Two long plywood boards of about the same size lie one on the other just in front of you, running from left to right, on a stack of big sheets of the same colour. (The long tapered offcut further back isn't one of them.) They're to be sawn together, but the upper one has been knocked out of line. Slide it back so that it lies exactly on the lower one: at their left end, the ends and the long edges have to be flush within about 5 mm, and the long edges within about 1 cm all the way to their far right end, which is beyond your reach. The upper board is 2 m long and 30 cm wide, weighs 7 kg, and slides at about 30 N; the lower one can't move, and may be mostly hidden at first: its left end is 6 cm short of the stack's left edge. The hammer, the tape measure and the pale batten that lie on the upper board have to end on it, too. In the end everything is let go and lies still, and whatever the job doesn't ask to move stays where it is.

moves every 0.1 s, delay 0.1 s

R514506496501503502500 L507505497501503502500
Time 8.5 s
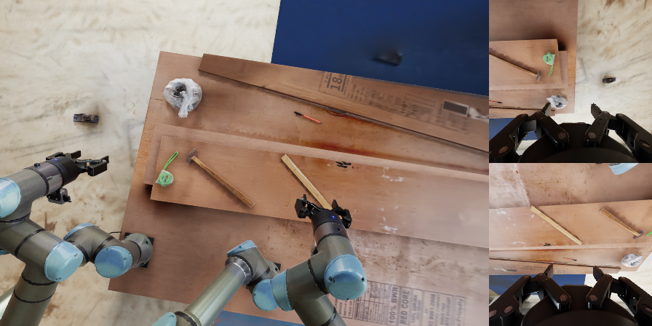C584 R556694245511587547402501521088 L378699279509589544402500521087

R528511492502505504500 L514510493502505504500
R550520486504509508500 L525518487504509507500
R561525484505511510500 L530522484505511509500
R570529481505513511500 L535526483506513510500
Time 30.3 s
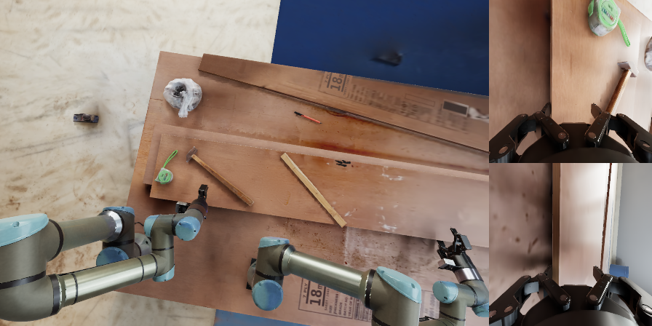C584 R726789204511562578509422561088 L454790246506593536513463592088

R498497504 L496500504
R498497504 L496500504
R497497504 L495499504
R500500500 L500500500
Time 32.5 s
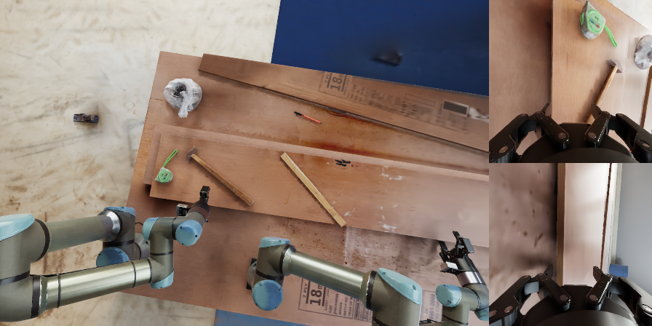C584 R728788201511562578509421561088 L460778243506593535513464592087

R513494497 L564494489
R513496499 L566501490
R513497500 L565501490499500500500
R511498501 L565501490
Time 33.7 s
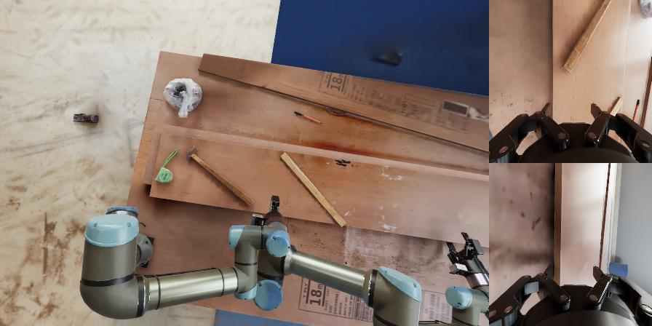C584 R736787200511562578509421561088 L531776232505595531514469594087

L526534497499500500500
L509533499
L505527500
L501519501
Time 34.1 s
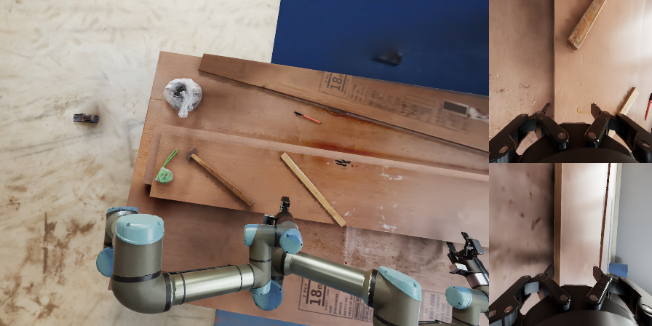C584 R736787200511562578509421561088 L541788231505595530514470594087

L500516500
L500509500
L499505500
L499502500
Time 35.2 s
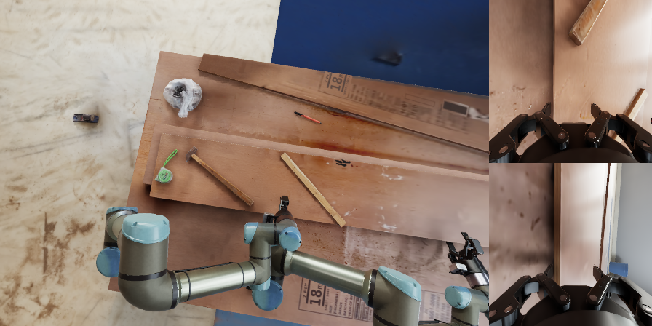C584 R736787201512562578509421561088 L541792232505595530514470594087

R501499502 L501500503
R500499502 L501500503
L501500502
R500500501
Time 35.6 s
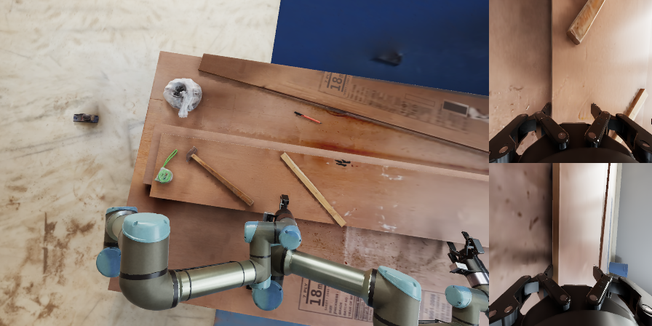C584 R736786201512562578509421561088 L541792233505595529514470594087

R500499502 L500499502
R500499502 L500499502
L500499503
R499499502 L500499503
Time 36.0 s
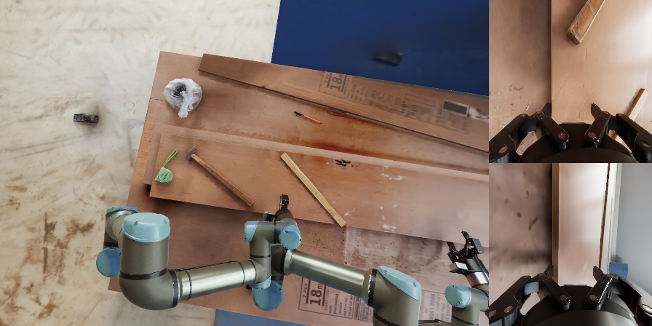C584 R736786201512562578509421561088 L541792233505596529514470594087

R499499503 L500499503
R499499503 L500498504
R499499503 L499498504
R498499504 L499498505
R498499504 L498498505
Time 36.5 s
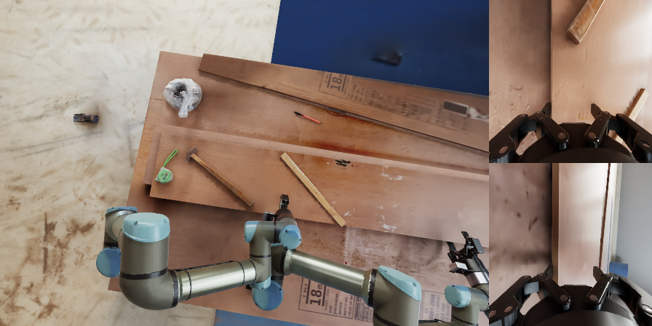C584 R736786201512562578509421561088 L541792233505596529514471595088

R497499505 L498498506
R497499506 L497498507
R497499506 L497498508
R497499506 L496498508
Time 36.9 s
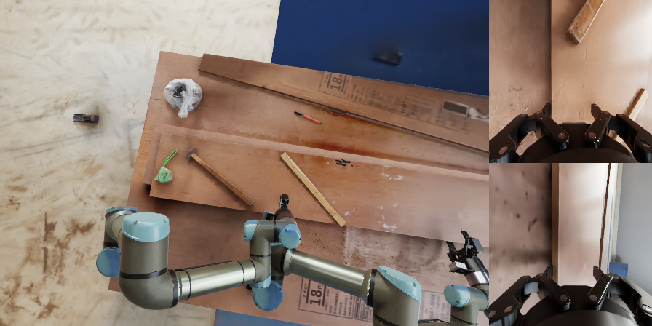C584 R735786202512562577509422561088 L540792234505596529514471595088

R496499507 L496498508
R496499507 L495498508
R496499507 L496498508
R500500500 L500500500
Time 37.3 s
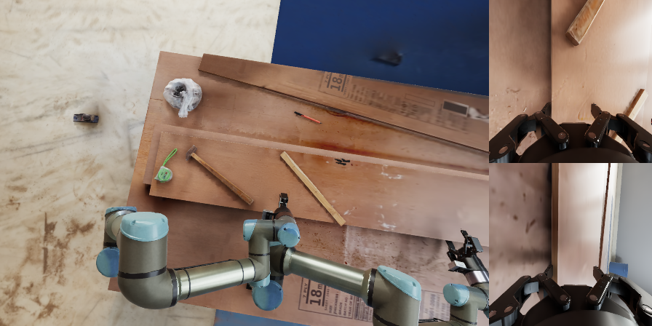C584 R735786203512562577509422561088 L540792234505596529514471595088

R500500500 L500500500500500500500
L501500499
L504501495
L503501495
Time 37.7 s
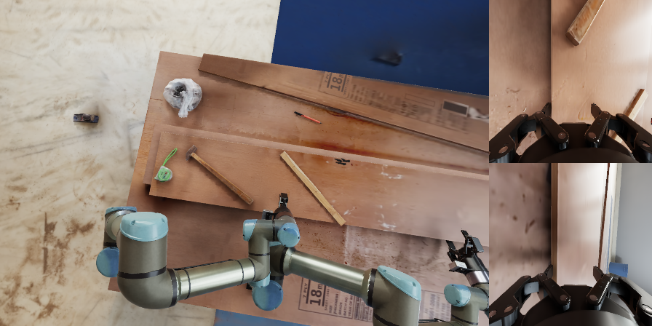C584 R735785203512562578509421561088 L540792235505596529514471595087

L502501496
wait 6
R501502499 L501500501
R502503498 L502500502501500501500
R503504498 L503500502
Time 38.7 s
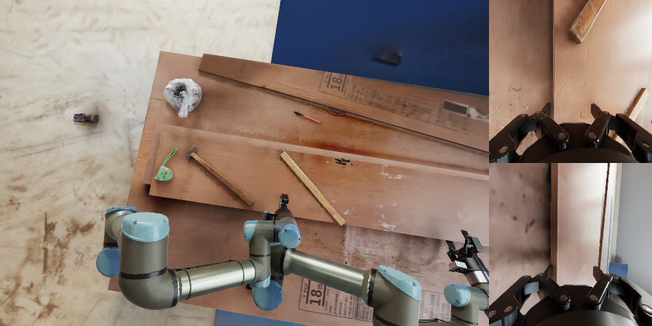C584 R735785203512562578509421561088 L541792234505596529514471595087

R503505499 L503499502
R501504499 L502499501
R500503500 L501499502
R499502500 L500499502
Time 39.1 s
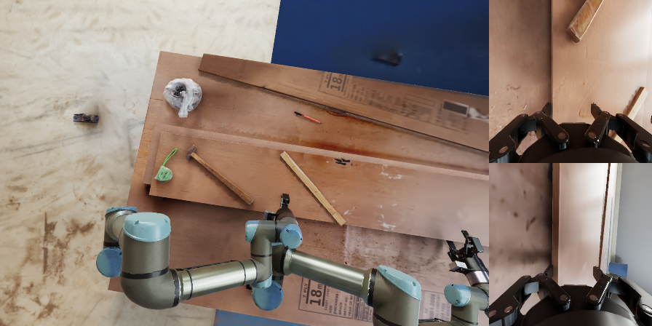C584 R736786202512562578509421561088 L541792234504595530514470594087

R499501501 L500499502
L500499502
R500500501 L500499502
R499500502 L500499502
R499500502 L500499503
R499500503 L500499503
R499499503 L500498503
R499499503 L500498504
R498499504 L499498504
R498499504 L499498504
R498499504 L499498505
R498499505 L499498506
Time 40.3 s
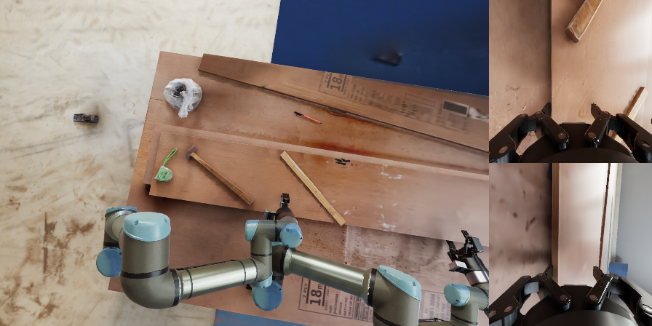C584 R736786203512562578509421561088 L541792234504596529515470594088

R497499505 L498498506
R497499506 L498498506
R497499506 L498498507
R500500500 L500500500
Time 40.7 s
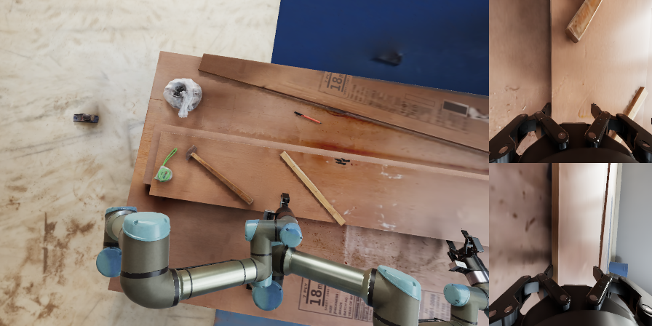C584 R736786203513562578509421561088 L541792235504596529515471594087

R500500500500500500500 L500500500
R504501496 L502501495
R504501496 L504502491
R502502496 L504502492
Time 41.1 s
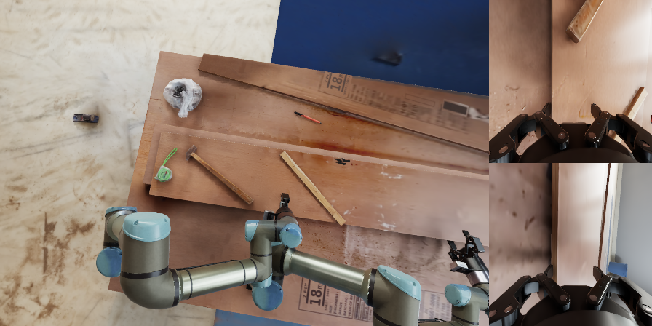C584 R737785202513562578508421561088 L542793233504595530514470594087

R499502498 L503501496
R499502499
R499502499
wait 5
R494500499501498500500
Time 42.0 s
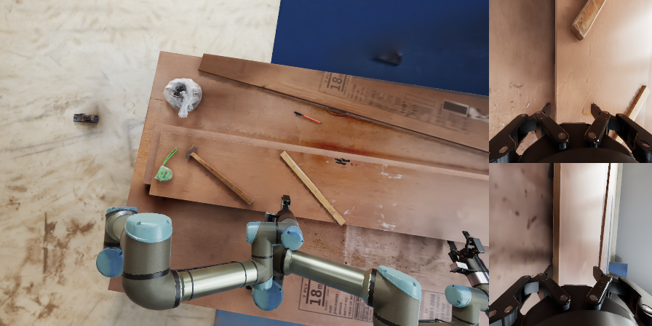C584 R736786202513562578509421561088 L542793232504595530514470594087

R488499499502496500500
R490498499502497500500
R490495500502497500500
R488496500502496500500
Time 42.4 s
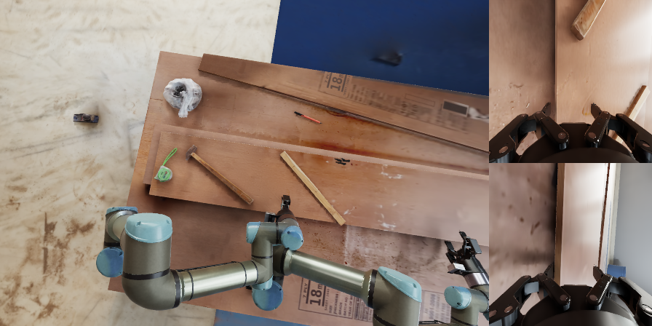C584 R733786201510560579507420560088 L542793232504595530514470594087

R483495499502495500500
R484495499502495500500
R486495499502496500500
R486496500503495500500
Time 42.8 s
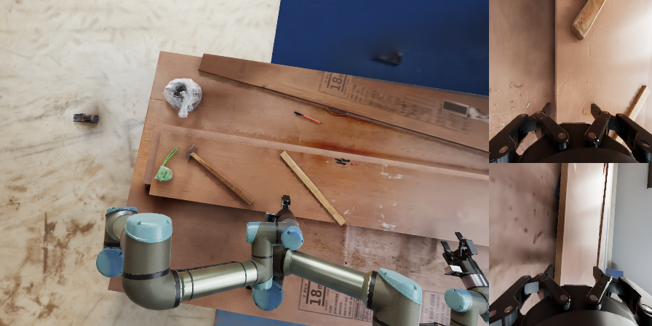C584 R728786201505558581504419558088 L542793232504595530514470594087

R485496500503495500500
R483496500503495500500
R483495500503495500500
R484496500503495500500
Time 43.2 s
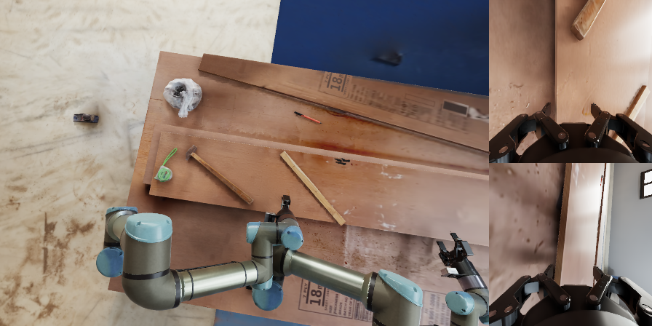C584 R722785201499555583501417555088 L542793232504595530514470594087

R484496500503495500500
R486496499502496500500
R485496500502496500500
R485496500502495500500
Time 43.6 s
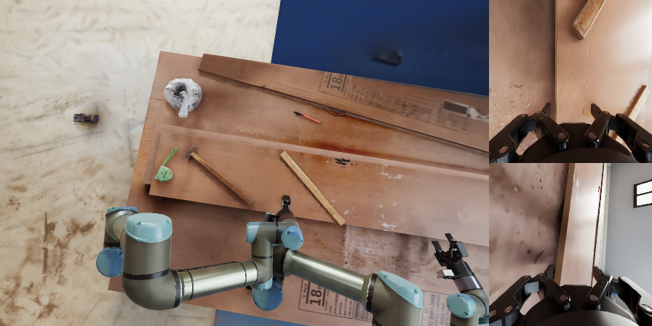C584 R715784201494552585498415552088 L542793232504595530514470594087

R483496501502495500500
R484496500503495500500
R484496501503495500500
R484497500503495500500
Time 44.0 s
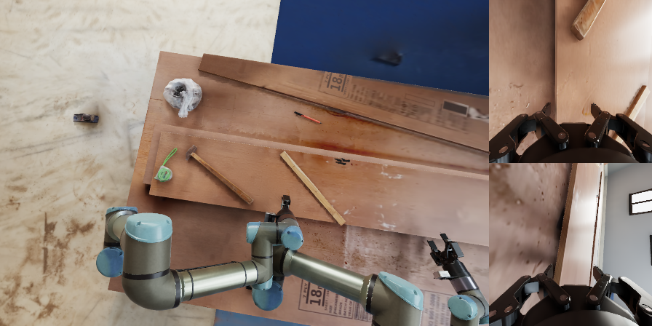C584 R710784201489549586496413549088 L542793232504595530514470594087

R486497501502495500500
R485497501502495500500
R485497501502495500500
R483498502503495500500
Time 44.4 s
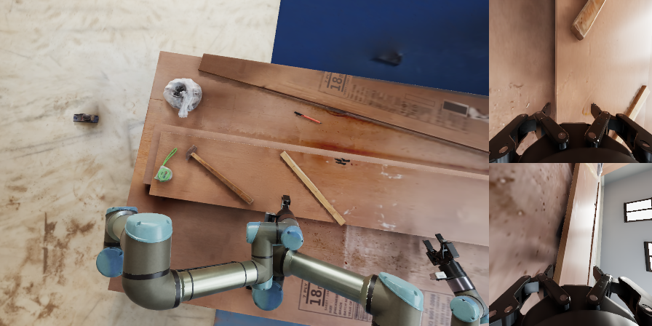C584 R704783202483546587493411546088 L542793232504595530514470594087

R484497502503495500500
R485497501502495500500
R486497501502496500500
R488497501502496500500
